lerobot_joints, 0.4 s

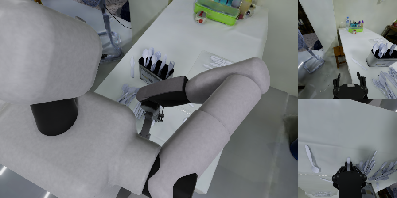R joints 96 20 -137 -114 -21 10 49, 300 -72 12, 21 1 -98, -7 100 0, 10. L joints 8 18 -19 -116 2 53 -43, 465 314 146, 77 -24 -59, -28 -96 3, 70. Camera -64 -215 839, 47 22 -85, 43 -90 0
{"right_j1.pos": 95.9, "right_j2.pos": 20.1, "right_j3.pos": -136.8, "right_j4.pos": -114.4, "right_j5.pos": -20.8, "right_j6.pos": 10.1, "right_j7.pos": 48.6, "right_grip.pos": 14, "left_j1.pos": 8.0, "left_j2.pos": 18.2, "left_j3.pos": -19.5, "left_j4.pos": -115.6, "left_j5.pos": 2.1, "left_j6.pos": 53.0, "left_j7.pos": -42.6, "left_grip.pos": 100}

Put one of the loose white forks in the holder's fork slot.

{"right_j1.pos": 97.2, "right_j2.pos": 22.0, "right_j3.pos": -135.2, "right_j4.pos": -116.7, "right_j5.pos": -18.3, "right_j6.pos": 12.0, "right_j7.pos": 49.9, "right_grip.pos": 0, "left_j1.pos": 8.0, "left_j2.pos": 18.2, "left_j3.pos": -19.5, "left_j4.pos": -115.6, "left_j5.pos": 2.1, "left_j6.pos": 53.0, "left_j7.pos": -42.6, "left_grip.pos": 100}
